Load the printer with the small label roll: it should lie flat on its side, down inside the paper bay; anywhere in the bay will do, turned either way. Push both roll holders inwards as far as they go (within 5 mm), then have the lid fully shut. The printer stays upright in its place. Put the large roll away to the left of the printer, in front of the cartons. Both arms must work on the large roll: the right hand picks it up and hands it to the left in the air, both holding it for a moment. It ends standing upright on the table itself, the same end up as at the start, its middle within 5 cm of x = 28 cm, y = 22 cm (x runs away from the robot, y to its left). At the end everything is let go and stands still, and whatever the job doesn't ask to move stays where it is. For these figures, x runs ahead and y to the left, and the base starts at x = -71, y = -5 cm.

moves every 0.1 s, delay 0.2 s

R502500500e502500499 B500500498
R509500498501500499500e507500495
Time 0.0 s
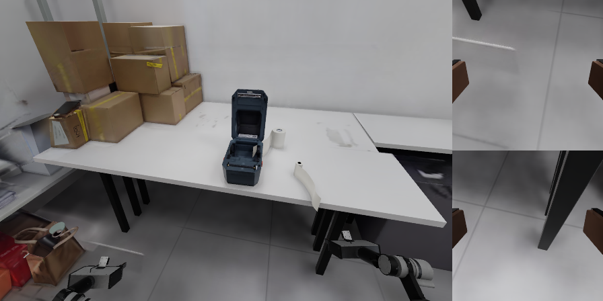C531 R611697397500566575600499501074e616661258 L380711381499567574600502499074e375663240 E500532

R518499496503501498500e515500489
R527499493505501497500e523499484
R535498490506500495500e530498479
R541496487506500494500e537495475
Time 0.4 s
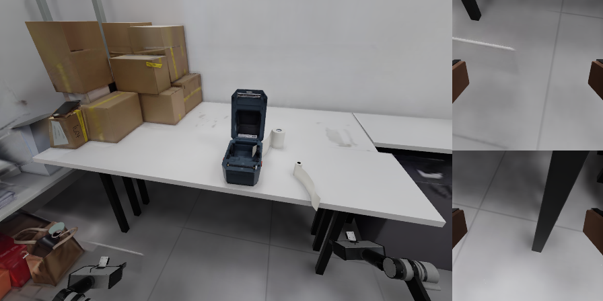C531 R619702397501565576600497501074e624665256 L384716379499567574600502500074e381668238 E500532

R544494484507500494500e543492471
R547490480508499494500e548487467
R548487476509498493500e552482463
R546483472509497493500e555475461
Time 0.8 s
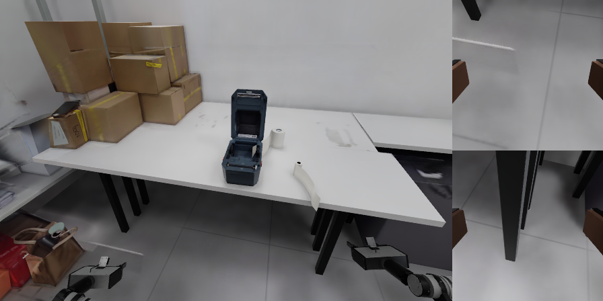C531 R635699393506556583599490500074e640663246 L384716379499567574600502500074e381668238 E500532

R543480469509495493500e558467460
R539476466509493493500e559459460
R534473463508492494500e559450462
R528469461507491495500e558441465
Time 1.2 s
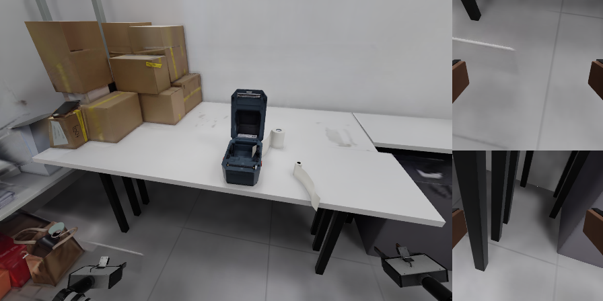C532 R655691382506541591598480503074e663653230 L384716379499567574600502500074e381668238 E500532

R522467459506490496500e555432470
R516465458505488497500e552424476
R510463458504487498500e547418484
R505461459503487499500e541412493
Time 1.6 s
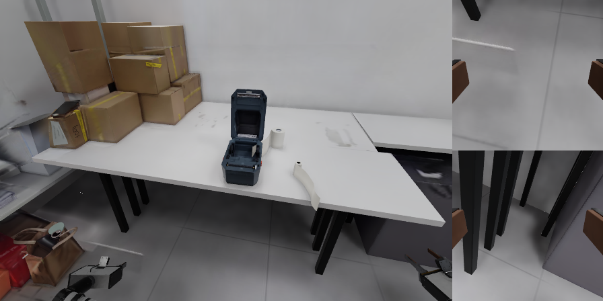C532 R667676366496529596595473512074e688628216 L384716379499567574600502500074e381668239 E500532

R502461460502488501500e534409503
R497460462501488502500e527407513
R494459466499488503500e519407523
R491459470498488504500e511409532
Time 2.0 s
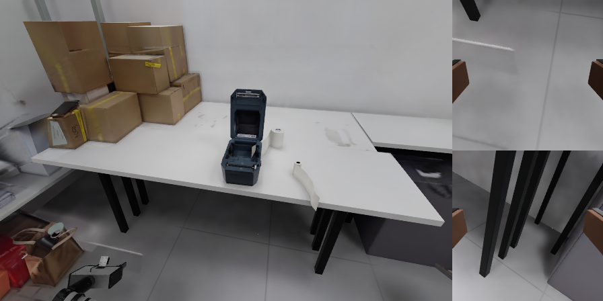C532 R668656347475522594591472531074e706587214 L384716379499567574600502500074e381668239 E500532

R492455475498490505500e502413540
R487462478496490505500e495419549
R486462484496491505500e487427555
R485463489496492505500e481435560
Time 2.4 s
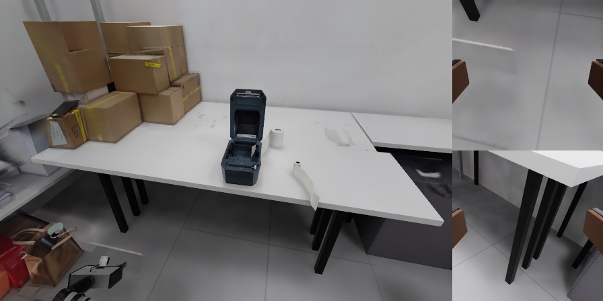C532 R664636335458521588587480546074e710549228 L384716379499567574600502500074e381668239 E500532

R484465493496493505500e475443563
R482468497496494505500e470452564
R481471501496494504500e466461564
R481474504497495503500e463469562
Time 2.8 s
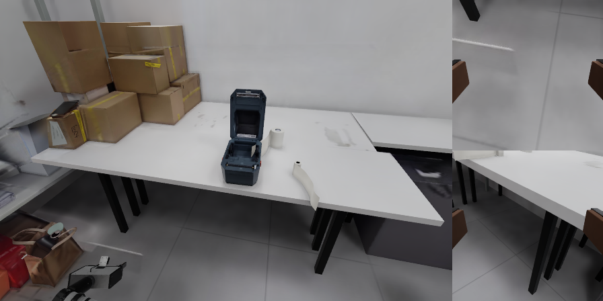C532 R657619331446520582582490556074e701523253 L384716379499567574600502500074e381668239 E500532

R480477506497496503500e462477558
R480480507497496503500e462484553
R481483507498496503500e464489548
R481486507498496502500e466494542
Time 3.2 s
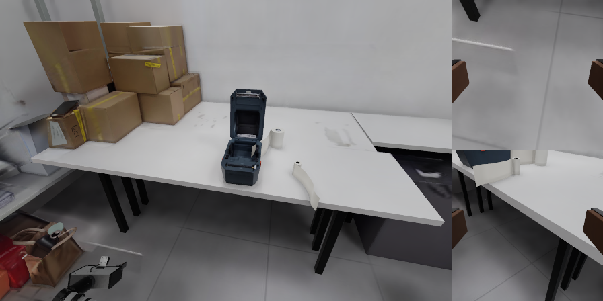C532 R650609333440519578579496561074e687510276 L384716379499567574600502500074e381668239 E500532

R483489506499497502500e469497536
R485491506499497502500e474500530
R488494505e478500523
R491495503499498501500e484500516
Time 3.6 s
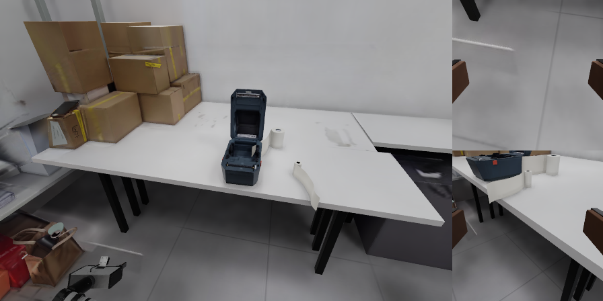C532 R642601336436518574576500565074e673507294 L384716379499567574600502500074e381668239 E500532

R495498501e491501509
Re497501503
hold
hold
